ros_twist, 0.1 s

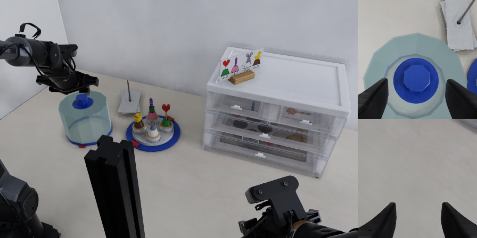R 153 -153 150, 51 49 -71, 68 -73 0, 45. L 374 417 174, 55 19 -82, 33 -94 0, 56. Camera -199 -140 657, 72 30 -62, 38 -93 0

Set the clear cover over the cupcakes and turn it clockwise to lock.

right_twist: {linear: {x: -0.004, y: -0.004, z: -0.002}, angular: {x: 0.00, y: 0.00, z: 0.00}}
right_gripper: {position: 0.045}
left_twist: {linear: {x: 0.027, y: 0.011, z: -0.066}, angular: {x: 0.00, y: 0.00, z: 0.00}}
left_gripper: {position: 0.057}
